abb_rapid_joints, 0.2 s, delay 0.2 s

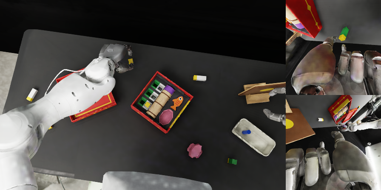R joints 125 -76 -58 93 -59 -14 21, 454 -332 238, 15 62 -77, -97 23 0, 47, tips -54 -66 198, -50 -123 198, -26 -77 96, -8 -80 90, 10 -87 79. L joints 74 -37 -6 67 -81 -10 -21, 573 157 70, 15 -35 -92, 93 38 0, 32, tips -48 75 194, -46 115 194, -25 79 99, -6 81 93, 14 87 84. Camera 257 46 1030, 19 3 -98, 18 -98 0
T_ROB_R: MoveAbsJ [124.8,-76.3,-57.9,92.7,-58.7,-13.6,21.3], vmax, fine, tool0;
T_ROB_R: g_MoveTo 46.8;
T_ROB_R: Set_thumb [-53.6,-66.4,198.2];
T_ROB_R: Set_index [-50.3,-123.1,198.3];
T_ROB_R: Set_middle [-26.4,-77.1,95.7];
T_ROB_R: Set_ring [-8.4,-80.3,90.1];
T_ROB_R: Set_little [9.8,-86.6,79.1];
T_ROB_L: MoveAbsJ [74.4,-37.4,-5.7,67.0,-80.6,-9.6,-21.2], vmax, fine, tool0;
T_ROB_L: g_MoveTo 31.6;
T_ROB_L: Set_thumb [-47.7,75.4,193.9];
T_ROB_L: Set_index [-46.2,114.8,194.4];
T_ROB_L: Set_middle [-24.7,79.2,98.6];
T_ROB_L: Set_ring [-5.5,81.1,93.2];
T_ROB_L: Set_little [13.8,86.8,83.6];

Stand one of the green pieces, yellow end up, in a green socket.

T_ROB_R: g_MoveTo 48.5;
T_ROB_R: Set_thumb [-53.5,-66.8,198.1];
T_ROB_R: Set_index [-50.1,-122.6,198.2];
T_ROB_R: Set_ring [-8.3,-80.2,90.3];
T_ROB_L: MoveAbsJ [72.9,-35.5,-5.6,64.0,-80.4,-11.1,-21.1], vmax, fine, tool0;
T_ROB_L: g_MoveTo 34.2;
T_ROB_L: Set_thumb [-47.6,75.6,193.9];
T_ROB_L: Set_index [-46.1,114.6,194.4];
